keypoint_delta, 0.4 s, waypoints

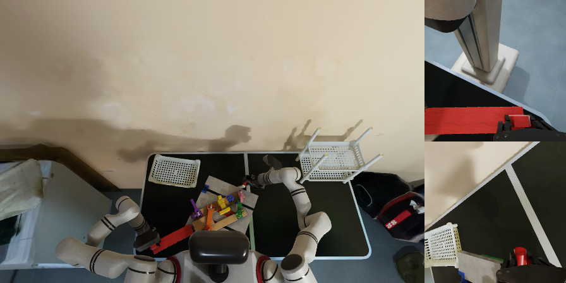R 180 1224 450, -47 86 21, 79 52 -34, 21. L -269 1194 132, 15 94 -30, -90 0 -45, 35. Camera 1329, 0 87 50, 100 0 0

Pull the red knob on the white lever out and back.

R507504497518514490485491505 L500500500531500516469500484
